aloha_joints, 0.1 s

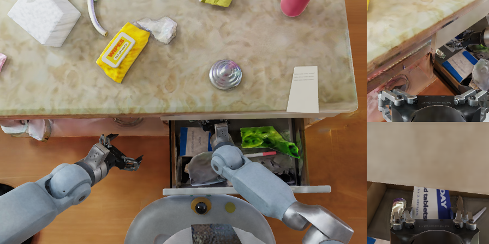R joints -49 74 -24 69 42 -7 33, 494 -56 127, 73 11 -67, 14 -99 0, 67. L joints 30 -8 46 -122 -63 19 -11, 333 217 336, 44 -37 -82, -64 -77 1, 103. Camera 171 54 1426, 21 0 -98, -2 -100 0
[0.519, -0.132, 0.811, -2.135, -1.091, 0.329, -0.183, 1.00, -0.848, 1.292, -0.414, 1.196, 0.739, -0.128, 0.567, 0.65]

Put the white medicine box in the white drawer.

[0.519, -0.132, 0.811, -2.135, -1.091, 0.329, -0.183, 1.00, -0.829, 1.327, -0.424, 1.091, 0.729, -0.082, 0.533, 0.26]
